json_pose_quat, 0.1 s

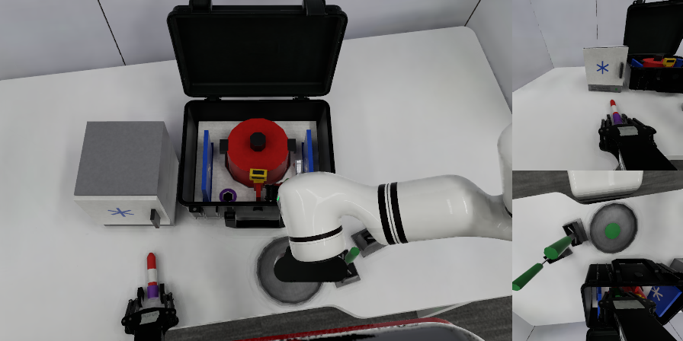R 402 -66 98, 49 -5 -87, 10 99 0, 18. L 259 195 15, 86 5 -50, 6 -100 0, 34. Camera 107 26 827, 42 -5 -91, -11 -99 0
{"right": {"position": [0.402, -0.066, 0.098], "rotation": [0.254, 0.049, 0.966, -0.014], "gripper": 0.018}, "left": {"position": [0.259, 0.195, 0.015], "rotation": [0.016, -0.866, -0.025, -0.499], "gripper": 0.034}}

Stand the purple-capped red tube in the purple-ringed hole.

{"right": {"position": [0.402, -0.066, 0.095], "rotation": [0.254, 0.049, 0.966, -0.013], "gripper": 0.000}}
